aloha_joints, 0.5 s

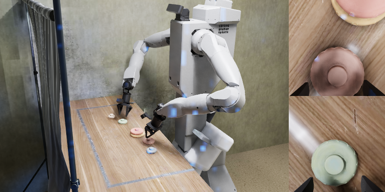R joints -49 -64 92 113 -68 -36 -13, 439 -192 60, 30 30 -91, 72 -69 1, 51. L joints 25 64 -71 -119 50 43 -5, 369 163 57, 26 -35 -90, -82 -58 -1, 58. Camera 951 1708 915, -31 -89 -34, -94 33 0
[0.443, 1.120, -1.243, -2.080, 0.869, 0.750, -0.087, 0.65, -0.854, -1.125, 1.604, 1.965, -1.192, -0.637, -0.225, 0.57]

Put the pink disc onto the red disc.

[0.469, 1.121, -1.269, -2.077, 0.886, 0.746, -0.086, 0.66, -0.845, -1.117, 1.600, 1.958, -1.201, -0.622, -0.238, 0.58]
